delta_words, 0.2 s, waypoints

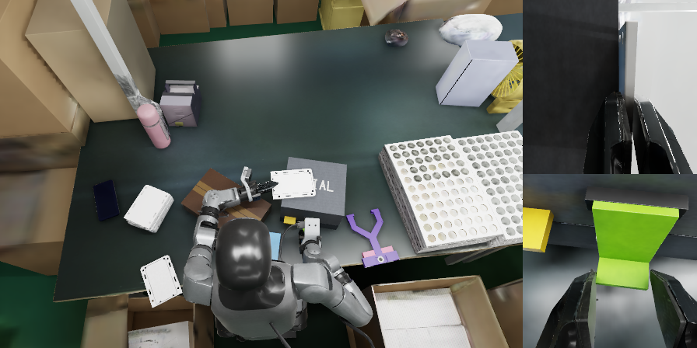R 140 1079 349, 3 71 71, 100 1 -4, 37. L 27 972 482, 95 -1 30, -1 -100 0, 6. Camera 1120, -2 88 47, 100 2 0

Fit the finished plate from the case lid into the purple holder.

R left 2 up 4 near 5 ccw 1 close 5 L down 1 near 1 tipaway 0 close 6
